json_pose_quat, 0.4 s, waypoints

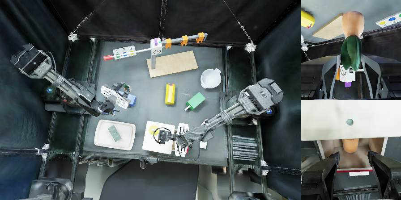R -214 -133 103, 2 -2 -100, 99 -11 2, 49. L 29 161 202, 72 -38 -58, 48 87 3, 30. Camera -275 21 1054, 27 2 -96, 7 -100 0
{"right": {"position": [-0.214, -0.133, 0.103], "rotation": [0.016, 0.744, 0.668, 0.000], "gripper": 0.049}, "left": {"position": [0.029, 0.161, 0.202], "rotation": [0.448, 0.229, 0.858, -0.100], "gripper": 0.030}}

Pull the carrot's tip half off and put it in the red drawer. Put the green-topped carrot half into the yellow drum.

{"right": {"position": [-0.202, -0.127, 0.146], "rotation": [0.005, 0.771, 0.637, -0.004], "gripper": 0.050}, "left": {"position": [0.029, 0.161, 0.201], "rotation": [0.449, 0.230, 0.858, -0.098], "gripper": 0.000}}
